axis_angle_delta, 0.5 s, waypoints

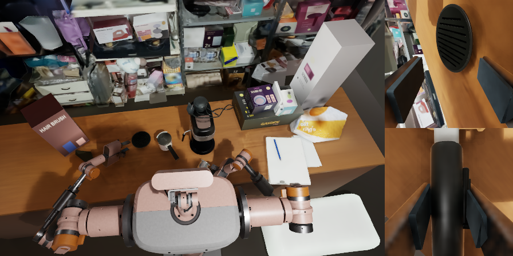R 305 -162 26, 21 28 -94, 80 -61 0, 27. L 499 350 73, 65 -55 -52, -40 33 -85, 49. Camera -150 -23 1301, 52 -2 -85, -6 -100 -1

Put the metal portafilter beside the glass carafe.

right position: -0.1 -0.2 3.5; rotation: 0.57 -0.44 0.69 0.5; gripper: 0.0
left position: -0.1 -0.2 -0.2; rotation: 0.39 -0.81 0.43 0.3; gripper: 4.7
